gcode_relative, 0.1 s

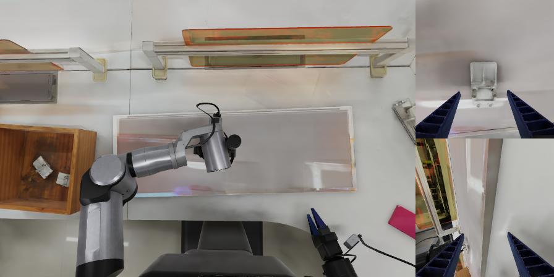R 89 -335 66, 85 18 -50, -49 -10 -86, 71. L 309 12 66, 0 -1 -100, -8 -100 1, 77. Camera 304 3 1011, 6 4 -100, 0 -100 -4

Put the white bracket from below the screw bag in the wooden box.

T1 G91 G1 X0.0 Y0.0 Z0.0 A0.0 B0.0 C0.0 S72.1
T2 G91 G1 X-0.1 Y0.4 Z-3.3 A0.0 B0.0 C0.0 S78.1
